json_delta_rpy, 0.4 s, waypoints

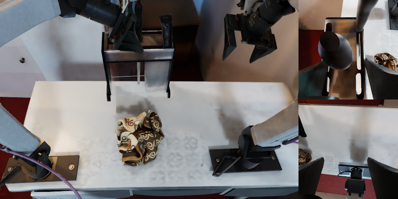R 251 -287 213, 27 12 -96, -2 -99 -13, 87. L 274 10 262, 4 -88 -48, -100 -5 2, 72. Camera -200 18 653, 56 -5 -82, -5 -100 3

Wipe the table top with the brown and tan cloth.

{"right": {"position": {"x": -19.7, "y": -64.5, "z": -6.0}, "rotation": {"roll": -0.3, "pitch": 1.1, "yaw": 2.4}, "grip": 1.00}, "left": {"position": {"x": 9.2, "y": -66.8, "z": 22.0}, "rotation": {"roll": -1.2, "pitch": -2.4, "yaw": 0.1}, "grip": 0.67}}
